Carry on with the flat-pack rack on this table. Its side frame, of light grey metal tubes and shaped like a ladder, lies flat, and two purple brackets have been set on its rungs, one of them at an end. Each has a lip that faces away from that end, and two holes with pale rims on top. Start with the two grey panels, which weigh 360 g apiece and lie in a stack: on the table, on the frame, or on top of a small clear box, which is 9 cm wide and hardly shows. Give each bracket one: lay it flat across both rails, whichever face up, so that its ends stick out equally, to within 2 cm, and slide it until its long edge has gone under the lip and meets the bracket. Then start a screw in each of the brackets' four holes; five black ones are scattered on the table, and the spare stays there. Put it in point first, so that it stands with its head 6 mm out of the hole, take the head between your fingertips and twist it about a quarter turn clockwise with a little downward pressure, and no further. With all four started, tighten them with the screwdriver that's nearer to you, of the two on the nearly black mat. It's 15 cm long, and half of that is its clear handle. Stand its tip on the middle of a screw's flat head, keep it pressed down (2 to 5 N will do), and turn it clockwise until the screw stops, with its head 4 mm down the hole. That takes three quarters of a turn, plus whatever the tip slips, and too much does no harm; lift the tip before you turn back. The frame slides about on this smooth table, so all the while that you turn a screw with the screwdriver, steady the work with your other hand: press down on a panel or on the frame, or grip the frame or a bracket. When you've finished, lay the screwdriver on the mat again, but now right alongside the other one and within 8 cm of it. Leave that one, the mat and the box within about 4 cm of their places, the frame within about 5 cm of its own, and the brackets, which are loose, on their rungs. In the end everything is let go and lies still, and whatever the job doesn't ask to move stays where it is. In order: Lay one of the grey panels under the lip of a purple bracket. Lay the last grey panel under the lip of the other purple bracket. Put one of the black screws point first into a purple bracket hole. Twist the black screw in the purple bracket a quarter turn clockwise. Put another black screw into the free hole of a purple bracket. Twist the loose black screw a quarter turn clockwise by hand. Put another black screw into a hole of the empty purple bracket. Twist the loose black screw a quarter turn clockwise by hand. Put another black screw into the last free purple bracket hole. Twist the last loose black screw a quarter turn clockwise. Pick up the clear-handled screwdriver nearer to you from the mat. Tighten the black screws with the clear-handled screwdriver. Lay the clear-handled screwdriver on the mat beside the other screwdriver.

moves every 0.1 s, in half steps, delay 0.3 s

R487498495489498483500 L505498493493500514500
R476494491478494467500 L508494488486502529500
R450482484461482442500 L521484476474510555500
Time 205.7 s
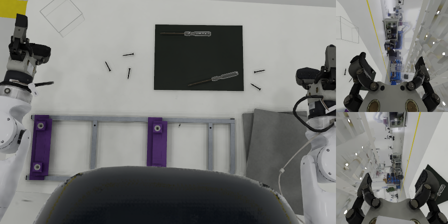C579 R583704323502507600496600493121e580689182 L422701339514510598504401509121e399682199

R435478479448474420500 L528480468462514576500
R424464480447460415500 L536468464460524581500
R423462483448450420500 L538466465457530578500
R433460485452438426500 L537464467457538574500
R465466498475462457500 L526470486477526541500
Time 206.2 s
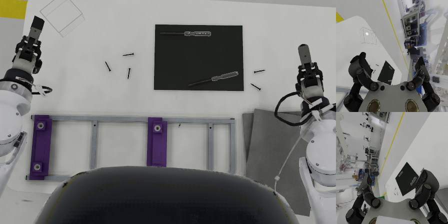C579 R573705319501542591545581462121e592682186 L425701333509541591549419532121e388674203

R485468499476462455500e596252653 L503476484478530545500e435286634
R476488491473476463500e562252654 L512492483477522534500
R483480481457454442500e530212672 L483478475463530555500e499246633
R528486482463466444500e516248629 L473484480471522547500e511288601
R534478476448446426500e481224638 L460478469455534567500e546236614
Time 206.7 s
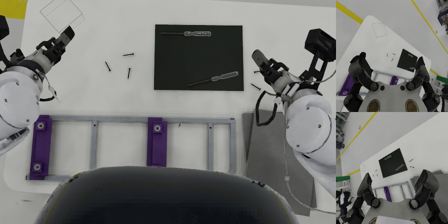C579 R554700316489567573584545471121e614658212 L435697326507567574584457532121e369647230

R542476479448442424500e459236621 L440474470454536571500e559236595
R544468484451442428500e442254604 L423466473452536574500e574238579
R561466494466460439500e449306567 L397462487466522566500e560274547
R567464509484480456500e463368532 L384458503481510555500e545320518
R539470520500496481500 L397460514490500539500e527378497
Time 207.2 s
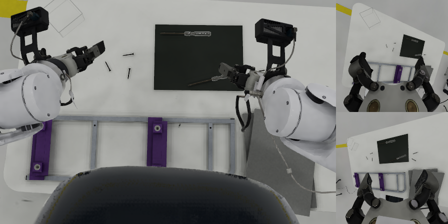C579 R540700311483584551597522495121e615632235 L449698320513580559596474514121e372625249

R509492505 L442472515500496519500e512444491
L485490505
hold
hold
hold
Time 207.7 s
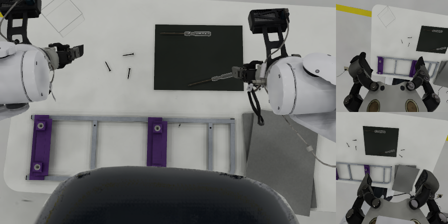C579 R548696311497591540600500507121e610610242 L436693320494587548600502509121e379599254

R507508492499500502500 L520506490497502497500
R514514484498502506500 L545510480493504495500
R527526471495502509460 L585520464490508492500
R534536463492504510460 L612528453487510489500e556500558
R545546452490506511460 L624538444483512488460e570502565
R548552447489504513470 L622540448484512490460
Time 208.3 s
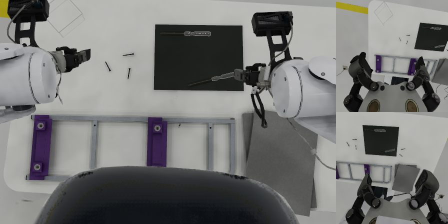C579 R550697309495592540600503507115e612611239 L442694317497589546600500508121e382600257

R554558443488506515483 L624546449485512488460
R554558443486508514493 L625548447485512488471
R555560441486508514500 L623552446483512488483e592530552
R556560444488506515500 L628556446484512486493e600528546
R557564442486508514500 L620558449487510489500
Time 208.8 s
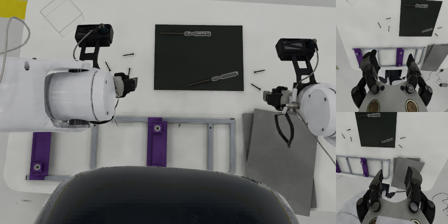C579 R560709297485594532599515504061e620618226 L473704303509594533600490499072e399604272

R557564442485508512500 L619558447487510489500
R556564444485506512500 L619560447485510488500
R556564444487506512500 L619562447485510488500e602548513
R556564444487508512500 L619564447486510486500e603550503
R554564443485508512500 L614568449487510489500
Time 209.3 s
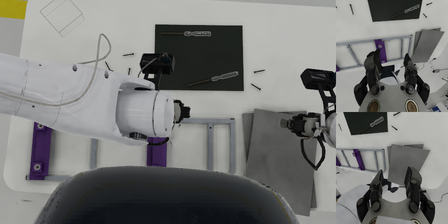C579 R573724284474594522596527498060e624624211 L504718290522596519597479492061e422615282

R554564445486506510500 L609572450486508491500
R551564446486506510500 L611570450485508488500
R545560450487506508500 L609574450485510488500
R541554455487504506500 L606578453487508489500
R531542466490502505500 L581564463491506490500e557580454
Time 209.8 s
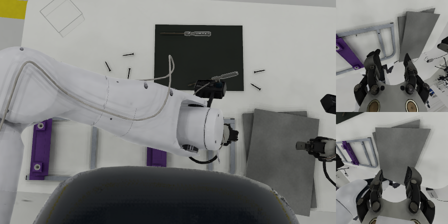C579 R585739271463592514592538491060e625627206 L534735277534594504593467487061e446630281

R525534473492502504500 L554548473494504494500e536566460
R512518485 L528524487
R505510491 L513506492
hold
hold
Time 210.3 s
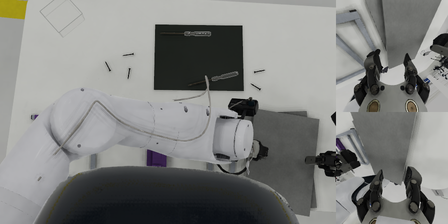C579 R593750262458591507589542485060e624629210 L554750268541591494590458484061e462646272

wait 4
R501512498 L504512499
R501524496 L510524497500502500500
R498534493498502499500 L508536496
R496540494 L507542498
R496532494 L504534499e507536475
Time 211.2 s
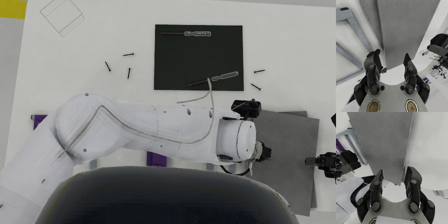C579 R594752262458591508589542485060e624629212 L556751267542590493589457485061e464649270

R498522495 L501524498e498532480
R494510498 L506510496
R489502500 L506504500
R482498504 L516500497
R475498506 L520500497
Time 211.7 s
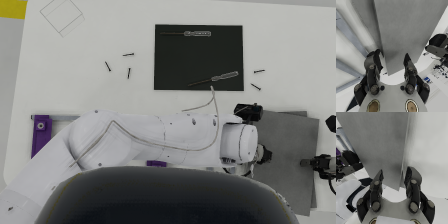C579 R593759261459591507589542483060e623632218 L559758267542590493589457483061e467655265

R478496507 L516500497
R481496506 L511500498e503516486
R479486505 L508490496e491514497
R479478505 L506480494
R457458508 L482458496
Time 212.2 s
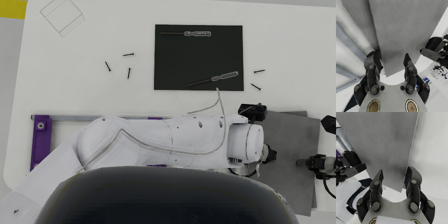C579 R591759261460591507590541482060e622632218 L561759267541591494590459483061e469656263

R437442511 L461440497
R407440516504496506500 L434442502
R393446519505494504500 L418446503499498496500e392486548
R383454518504494506500e498506512 L408456503e385488538
R381462519502494505500e493510527 L406464503497496497500
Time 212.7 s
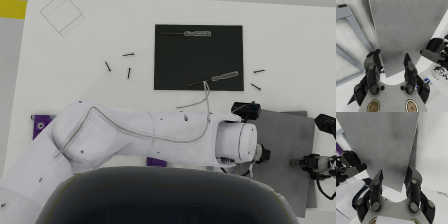C579 R583752261461592506590540482061e623630215 L554752267540591494590459484061e459655269

R375470511501494504500 L401470503
R374474508501492504500 L399474504499496497500
R374478508502490505500 L401480505
R374482508502490505500 L401482503501498496500
R372486508501492504500 L399486502501496496500
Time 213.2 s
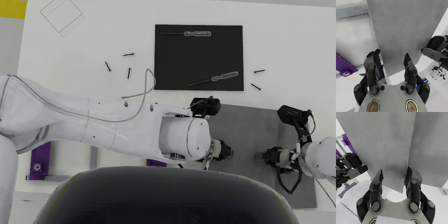C579 R557744265461592506590540484061e621631221 L528744268541591494590459487061e431650277

R372486508501492504500e455540567 L397488502
R370488507501490504500e450548563 L397490504499496497500
R368490506500492506500 L397492504
R370494507502492505500 L397496504501496498500
R372496508502492505500 L399498504e416474451
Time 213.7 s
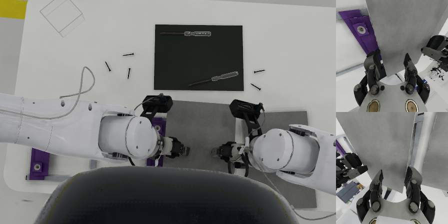C579 R530743268461592505591540488061e612637238 L500742270541591496590458490061e406643274

R372498508501492504500 L399500502499496497500e420476444
R374500508501492504500 L399504502499494497500
R372502508501492504500 L399508502
R374506508501494504500 L399510504501496498500
R374510508502494505500 L400516507501494498500
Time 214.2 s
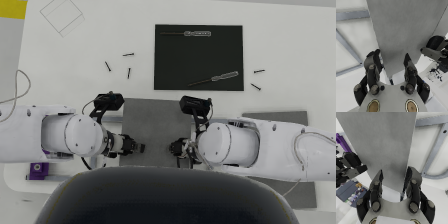C579 R501744270460592503591540492061e594648253 L472743272542591498591458493061e385635263

R375514506502494505500 L401520505
R382524505500496506500 L407532505498496499500
R386532504500496506500 L413540505e480510465
R415534501 L440542502e490520480
R439534498 L466542501501496498500
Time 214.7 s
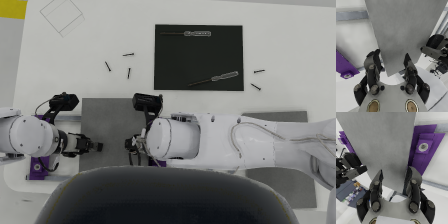C579 R474750273460592502592540496061e571657261 L445749273542591499591458496061e373630251

R468524495e460504499 L494526500
R481510493e478498503 L507512498
R487498500 L513502500
R489496502 L515498499
R489494500 L515496499
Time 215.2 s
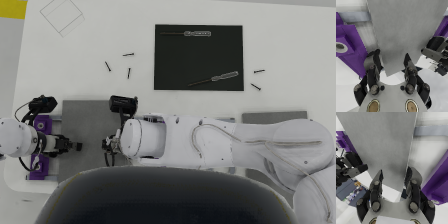C579 R461759273459591501591541496061e555662260 L431758274541591500591459498061e372633247

R489494500 L515496499
R489492500 L515496499
R489492500 L515496499
R489492500 L515496499
R489494500 L515496499
R489494500 L515496499
R489492500 L515496499
R489492500 L515496499
R489492500 L515496499
R489492500 L515496499
R496494499 L511496500
R503496499 L505496498
R507496498 L497488497
R511498500 L488480498
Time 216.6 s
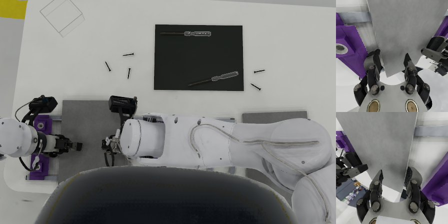C579 R461759273459591501591541496061e555662261 L431759274541591500591459498061e372634247

R501498503 L487462500
R492500504 L491448501
R473498503 L497454503
R459498502 L499466504
R456496499 L499482502
